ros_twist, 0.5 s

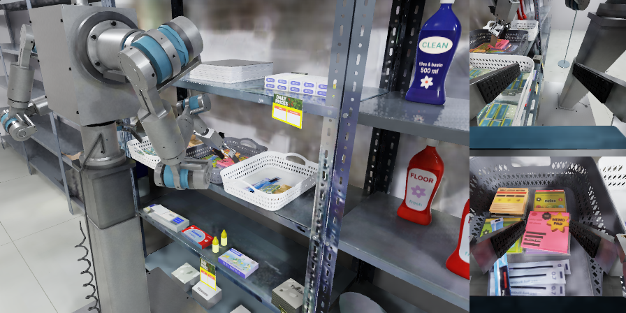R 510 -41 39, 67 5 -74, 7 -100 -1, 79. L 202 219 112, 11 -89 -45, -99 -12 0, 93. Camera -352 -954 551, 65 67 -37, 72 -69 1

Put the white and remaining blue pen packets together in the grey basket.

right_twist: {linear: {x: -0.008, y: -0.005, z: 0.031}, angular: {x: -0.01, y: 0.00, z: 0.00}}
right_gripper: {position: 0.093}
left_twist: {linear: {x: 0.000, y: 0.000, z: 0.000}, angular: {x: 0.00, y: 0.00, z: 0.00}}
left_gripper: {position: 0.093}
